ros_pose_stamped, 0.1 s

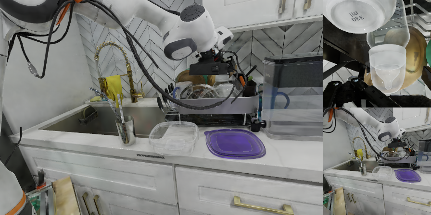R 823 -33 439, 74 23 -64, -30 95 1, 84. Camera 184 -480 557, 53 78 -33, 80 -59 -11
pose: {position: {x: 0.8233, y: -0.0330, z: 0.4387}, orientation: {x: -0.134, y: 0.894, z: 0.068, w: 0.422}}
gripper: {position: 0.0843}

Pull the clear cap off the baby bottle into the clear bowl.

pose: {position: {x: 0.8443, y: -0.0349, z: 0.4331}, orientation: {x: -0.126, y: 0.890, z: 0.064, w: 0.434}}
gripper: {position: 0.0842}
